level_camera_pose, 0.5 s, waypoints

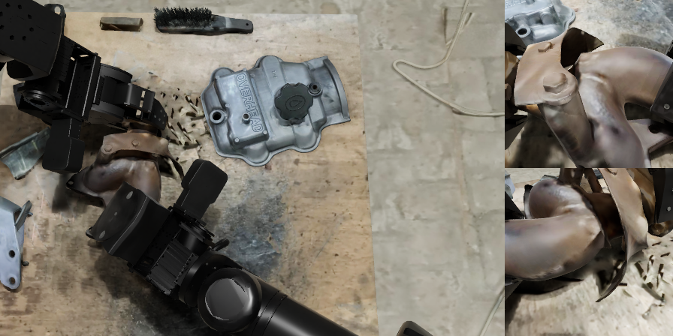R -196 919 189, -50 76 42, 68 65 -35, 50. L -172 907 341, 48 88 -5, -87 48 14, 61. Camera 972, 0 96 28, 100 0 0
R451730297450576542568565465050 L457727335548588495413548514061

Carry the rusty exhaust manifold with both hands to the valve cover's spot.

R449726299447573544566568467007 L458724337550587497414550514020
